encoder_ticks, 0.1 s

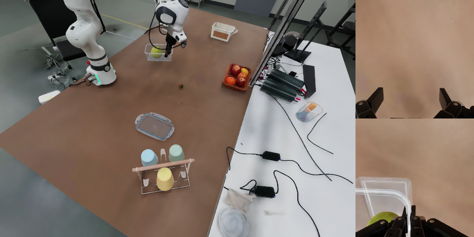R joints 17 7 20 -131 9 122 3, 333 -228 163, -31 0 -95, 46 -87 -15, 6. L joints -33 -1 -27 -119 1 118 -129, 277 82 286, -1 1 -100, 94 -34 -1, 88. Camera 835 -1111 772, -22 55 -81, 89 45 6
2243,2122,2280,563,2156,3437,2086,6,1676,2038,1744,689,2059,3391,580,88

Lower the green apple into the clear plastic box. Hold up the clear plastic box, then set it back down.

2234,2136,2278,554,2109,3435,1963,0,1682,2027,1740,680,2052,3395,583,88
